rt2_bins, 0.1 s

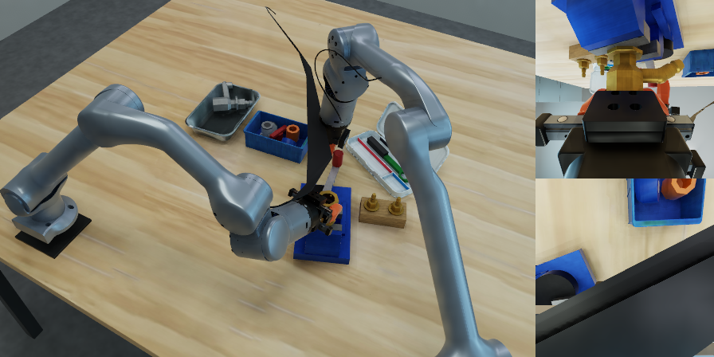R 391 -39 74, 12 11 -99, 99 -1 12, 0. L 227 -104 118, 85 -15 -50, 18 98 0, 40. Camera -380 -279 863, 61 30 -74, 45 -89 0

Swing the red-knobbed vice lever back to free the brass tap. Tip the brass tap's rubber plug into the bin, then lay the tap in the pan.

0 128 115 128 128 128 128 255 128 128 128 128 128 128 255
